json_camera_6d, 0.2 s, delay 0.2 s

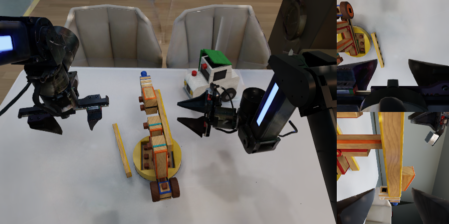R 35 3 681, -98 -12 13, -2 -67 -74, 59. L -208 38 563, -1 59 81, -98 13 -11, 63. Camera 702, 0 -64 -76
{"right": {"position": [0.035, 0.003, 0.681], "rotation": [-0.174, 0.730, -0.661, -0.016, -0.673, -0.739], "gripper": 0.059}, "left": {"position": [-0.208, 0.038, 0.563], "rotation": [0.173, 0.796, -0.581, -0.985, 0.131, -0.114], "gripper": 0.063}}

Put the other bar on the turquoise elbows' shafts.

{"right": {"position": [0.011, -0.001, 0.683], "rotation": [-0.146, 0.754, -0.640, -0.003, -0.647, -0.762], "gripper": 0.058}, "left": {"position": [-0.248, 0.067, 0.590], "rotation": [0.259, 0.787, -0.560, -0.966, 0.201, -0.165], "gripper": 0.054}}
